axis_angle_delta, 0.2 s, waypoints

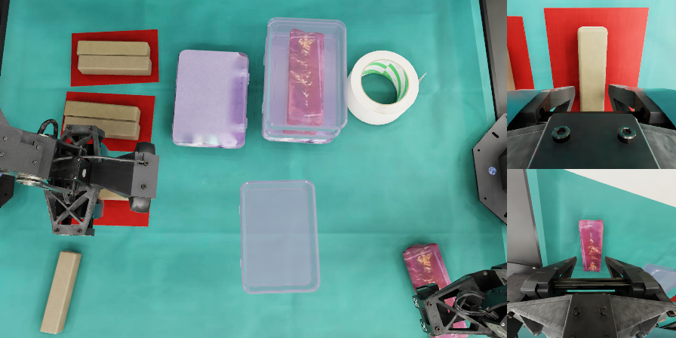R -184 -289 57, 0 0 -100, -25 97 0, 64. L -28 238 23, 0 1 -100, -100 3 0, 36. Camera -134 10 680, 21 -3 -98, 0 -100 3

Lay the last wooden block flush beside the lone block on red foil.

right position: 0.0 0.0 0.0; gripper: 6.5
left position: -0.5 -0.2 4.2; rotation: -0.25 0.17 -0.95 2.4; gripper: 4.4
